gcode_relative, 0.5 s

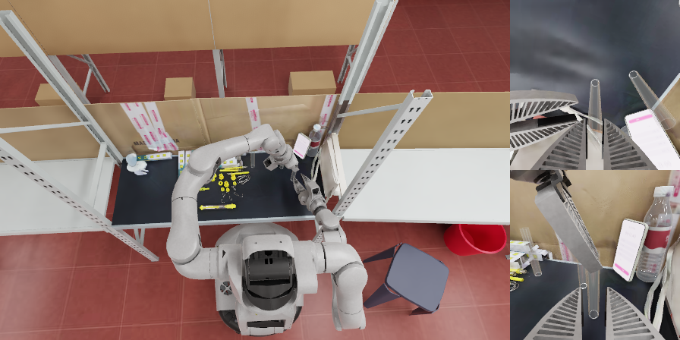R 479 -204 104, 87 23 -42, 26 -97 0, 32. L 521 -189 140, 14 -40 -91, 94 34 0, 22. Camera -173 45 1453, 46 -2 -89, -5 -100 0

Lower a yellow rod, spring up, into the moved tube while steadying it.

T1 G91 G1 X0.0 Y0.0 Z0.0 A0.0 B0.0 C0.0 S33.1
T2 G91 G1 X-0.8 Y0.4 Z-2.1 A0.0 B0.0 C0.2 S33.4
